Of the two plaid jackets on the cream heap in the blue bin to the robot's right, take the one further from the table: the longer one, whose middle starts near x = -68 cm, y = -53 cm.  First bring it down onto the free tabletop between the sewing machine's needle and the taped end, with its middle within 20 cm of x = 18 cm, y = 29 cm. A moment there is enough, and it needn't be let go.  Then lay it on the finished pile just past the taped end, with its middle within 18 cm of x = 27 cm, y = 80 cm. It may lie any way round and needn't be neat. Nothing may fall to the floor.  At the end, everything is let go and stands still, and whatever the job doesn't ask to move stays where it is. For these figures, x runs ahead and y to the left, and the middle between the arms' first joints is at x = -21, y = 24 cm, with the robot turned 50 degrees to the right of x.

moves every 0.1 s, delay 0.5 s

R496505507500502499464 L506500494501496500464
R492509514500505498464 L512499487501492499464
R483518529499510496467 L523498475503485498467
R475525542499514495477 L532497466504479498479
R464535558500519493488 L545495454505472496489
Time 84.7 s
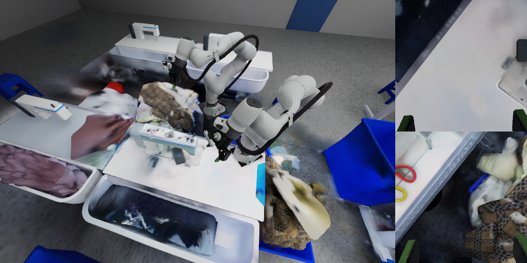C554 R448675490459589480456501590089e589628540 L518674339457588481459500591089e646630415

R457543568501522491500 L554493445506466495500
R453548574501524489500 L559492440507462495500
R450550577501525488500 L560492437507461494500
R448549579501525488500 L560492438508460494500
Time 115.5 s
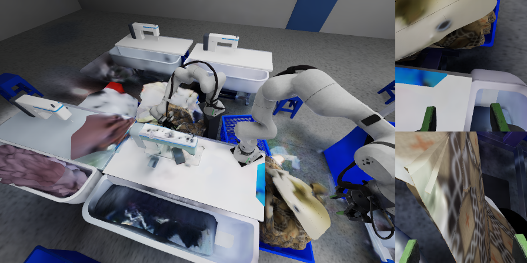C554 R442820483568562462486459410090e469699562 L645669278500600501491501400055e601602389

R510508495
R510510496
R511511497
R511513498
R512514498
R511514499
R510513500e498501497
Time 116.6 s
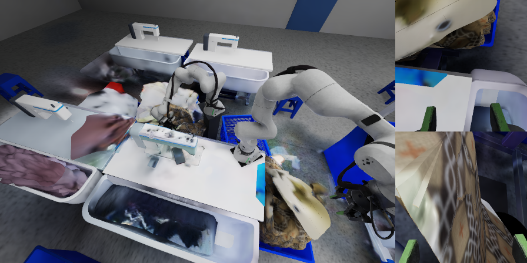C554 R444821481568562461488458410090e470700563 L645669278500600501491501400055e601602389

R509512502
R509512502
R509512502
R509512502
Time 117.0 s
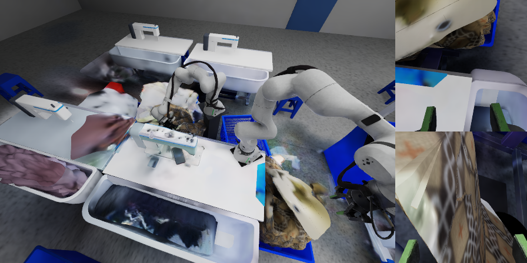C554 R445821480568562461487457410090e470700563 L645669278500600501491501400055e601602389

R509512502
R509512502
R509512502
R509512502
R507510502502501499460
R505508501502501499460
R505508501502501499460
R506508500502501499460
R505506499502500499460
R503504499502500499460
R502503498502500499460
R502503499502500499464
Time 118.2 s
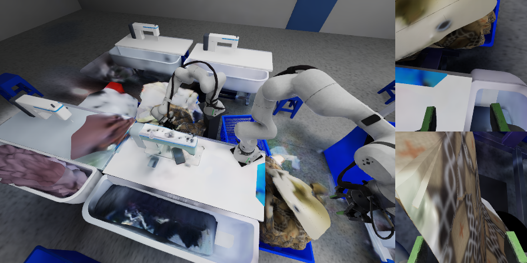C554 R445821481568563461487458410066e470700563 L645669278500600501491501400055e601602389

R502503499502500499474
R502502500501500499476
R500500501501500499476
R497498501500501500477
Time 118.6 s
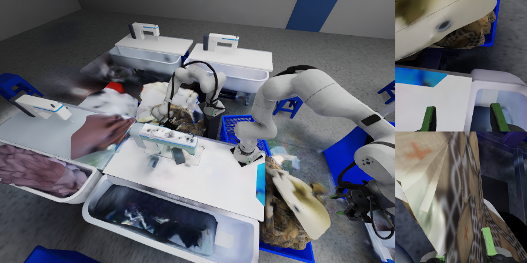C554 R446822481567563461487458410025e470700562 L645669278500600501491501400055e601602389

R496497501
R496497502
R497497502
R498498502
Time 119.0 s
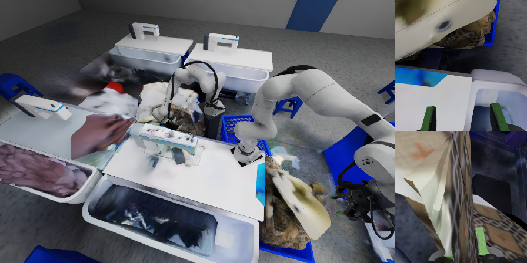C554 R447824480568563462487460409022e469700562 L645669278500600501491501400055e601602389

R499498501
hold
hold
hold
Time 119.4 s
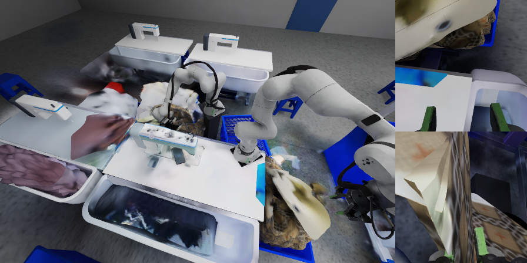C554 R446823480568563462486460410022e469700562 L645669278500600501491501400055e601602389

hold
R501496500
R501492500
R501488500
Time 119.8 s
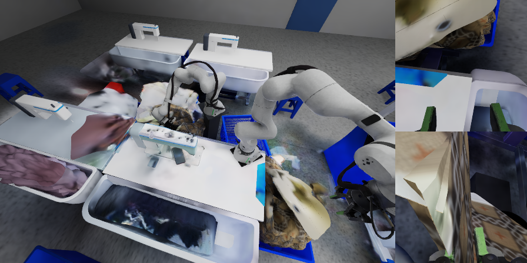C554 R446823481568563462486460410022e469699562 L645669278500600501491501400055e601602389

R500485500
R500478501501500501490
R500472501502500502490
R501466502502500502490
R502463502503501502490
R502462503504501503490
R502462503504502503490
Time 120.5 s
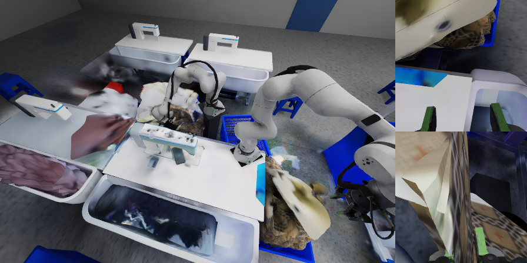C554 R445821481568563462487460409022e469696562 L645669278500600501491501400055e601602389

R502463504504502503490
R503463504504501503490
R503464504504501503490
R503464504504501503490e516478517
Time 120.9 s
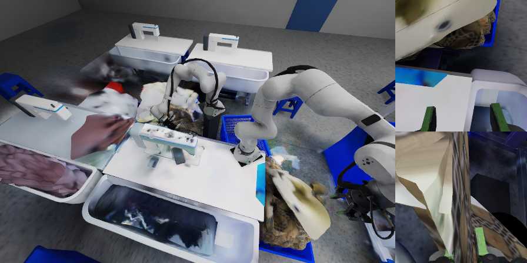C554 R445811482566566464489462408022e470689565 L645669278500600501491501400055e601602389

R502464505504501503490e517479517
R502464506505501503490
R502464508505500503490
R503464510506500503490
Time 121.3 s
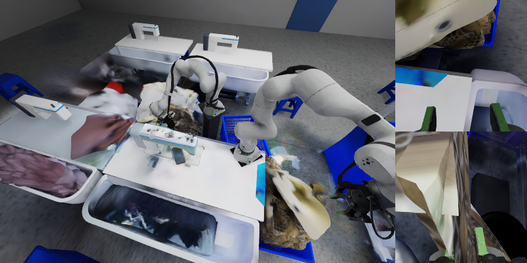C554 R445801482564569466490464407022e472681568 L645669278500600501491501400055e601602389

R503474509505499503490
R503483509504499502490
R503491508504499501490
R502495506503500500490
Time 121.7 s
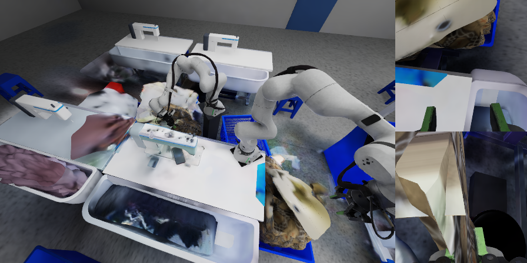C554 R445793482562571466489465407021e475675570 L645669278500600501491501400055e601602389

R501496505
R500496505
R500496504
R500497502
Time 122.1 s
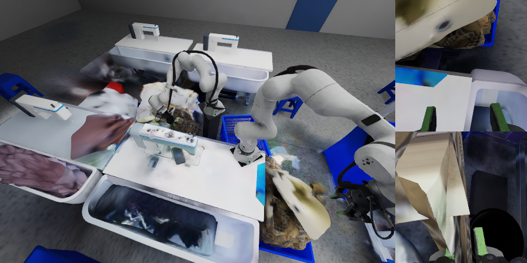C554 R445787483561573468490467406021e477670572 L645669278500600501491501400055e601602389

hold
hold
hold
R500501498
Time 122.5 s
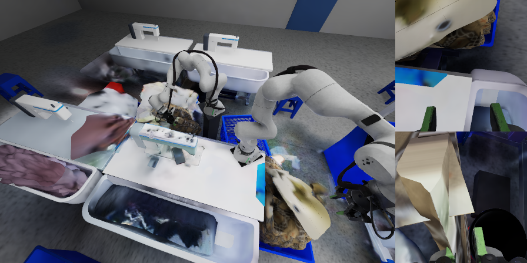C554 R445786484561573469490469406021e477670572 L645669278500600501491501400055e601602389

R500501498
R500501498
R499501498
hold
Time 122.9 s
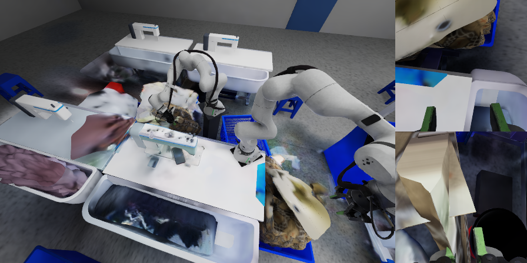C554 R445786485561574470491469405021e478669573 L645669278500600501491501400055e601602389

hold
hold
hold
hold
hold
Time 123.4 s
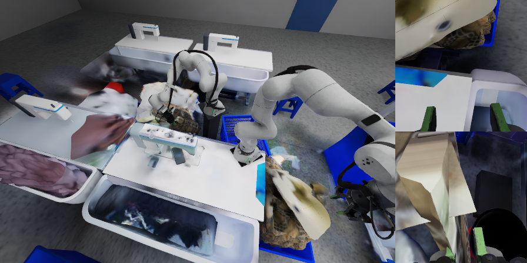C554 R446786484561573470490469405020e478670573 L645669278500600501491501400055e601602389

hold
hold
hold
hold
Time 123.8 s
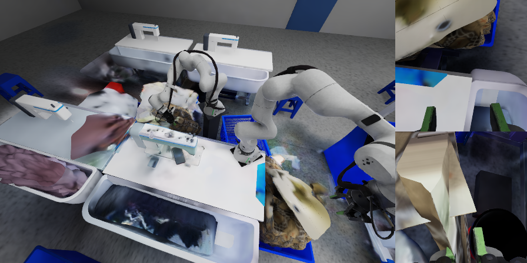C554 R445786484561573469490469405020e478670573 L645669278500600501491501400055e601602389

R500495501
R500490502
R500480503
R501472504
R502460505
R504452506
R506446507
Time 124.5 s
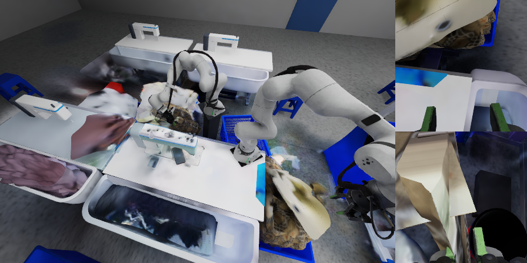C554 R445785484561573469490469406020e478670573 L645669278500600501491501400055e601602389

R507444508502500500490
R508444508
R509445508503500500490
R509446508503500499490
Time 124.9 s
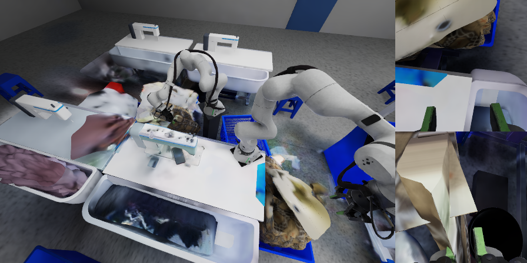C554 R443775485560573468490467406020e482667575 L645669278500600501491501400055e601602389

R509447507503500499490
R509448506503500499490
R509449505
R508447504
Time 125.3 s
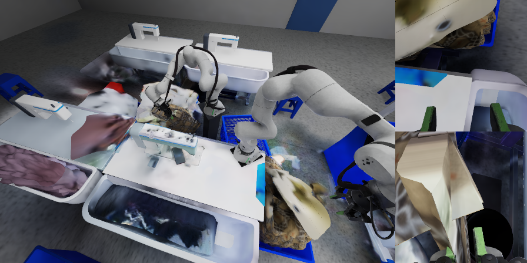C554 R442760487559574468491467406020e487660577 L645669278500600501491501400055e601602389

R508445504
R506441503
R505437503
R503435502
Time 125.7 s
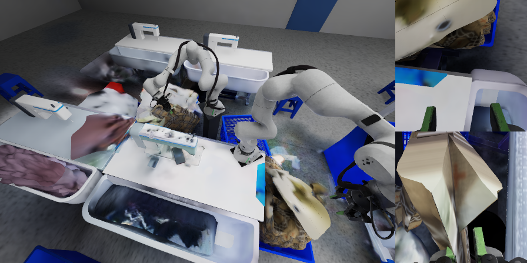C554 R442744489559575469491468406020e492653578 L645669278500600501491501400055e601602389

R501434501
R500433500
R499433499
R498433498
